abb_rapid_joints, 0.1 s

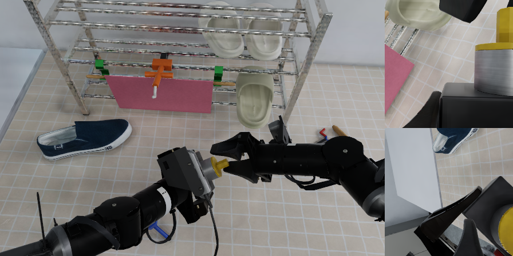R joints 17 89 -64 69 53 -6, 314 -29 237, 21 85 -47, -9 -47 -88, 59. L joints -52 78 -48 58 15 -29, 293 23 195, 68 -48 -56, -73 -47 -49, 91. Camera 10 11 764, 58 5 -81, 8 -100 0
T_ROB_R: MoveAbsJ [16.5,89.3,-64.2,68.8,53.2,-5.6], vmax, fine, tool0;
T_ROB_R: g_MoveTo 58.8;
T_ROB_L: MoveAbsJ [-51.6,78.0,-47.9,58.4,14.7,-29.5], vmax, fine, tool0;
T_ROB_L: g_MoveTo 90.5;

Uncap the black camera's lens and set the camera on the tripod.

T_ROB_R: MoveAbsJ [16.3,89.8,-64.0,67.6,54.1,-4.6], vmax, fine, tool0;
T_ROB_R: g_MoveTo 57.8;
T_ROB_L: MoveAbsJ [-51.6,77.8,-48.2,59.5,14.3,-30.8], vmax, fine, tool0;
T_ROB_L: g_MoveTo 49.6;
